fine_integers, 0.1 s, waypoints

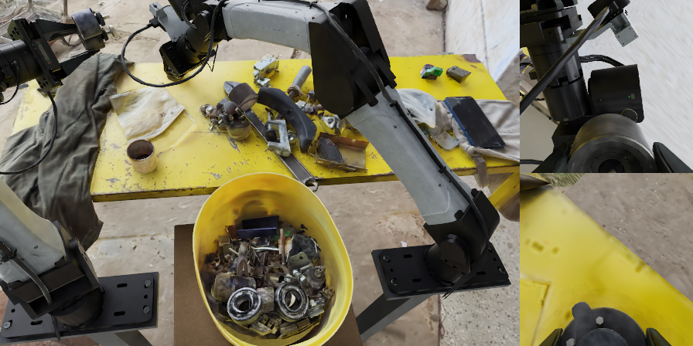R 498 148 30, 44 44 -78, 67 -74 -4, 37. L 373 273 184, 63 -77 -13, 57 34 75, 38. Camera -174 80 567, 56 -13 -82, -13 -99 6
49827,14829,3013,-25596,-9665,-8699,3748,37270,27341,18382,13001,10945,-208,3755

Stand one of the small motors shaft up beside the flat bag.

50407,15361,2887,-25412,-9765,-9192,0,37293,27349,18440,12973,10945,-217,0
